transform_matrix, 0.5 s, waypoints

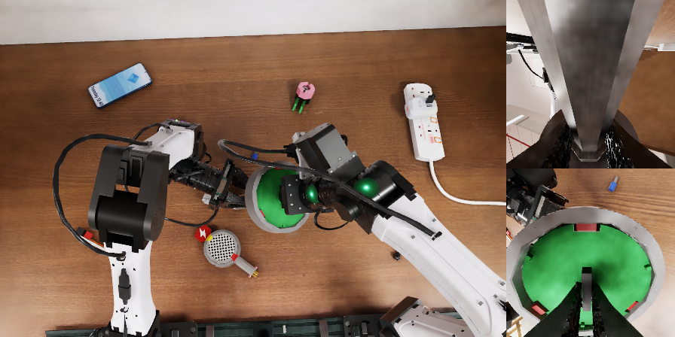R 247 -38 187, 22 44 -87, 17 -90 -41, 8. L 269 15 102, -38 -91 -17, 92 -38 0, 30. Camera 33 24 906, 35 0 -94, -4 -100 -1
right matrix: 0.962 0.165 0.216 0.247 0.056 -0.898 0.436 -0.038 0.266 -0.407 -0.874 0.187; gripper: 0.008
left matrix: 0.063 0.923 -0.378 0.269 0.158 -0.384 -0.910 0.015 -0.985 -0.002 -0.171 0.102; gripper: 0.030

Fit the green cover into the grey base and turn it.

right matrix: 0.963 0.185 0.197 0.251 0.079 -0.890 0.449 -0.032 0.258 -0.416 -0.872 0.187; gripper: 0.000
left matrix: 0.061 0.928 -0.368 0.270 0.151 -0.373 -0.916 0.015 -0.987 0.001 -0.163 0.103; gripper: 0.016
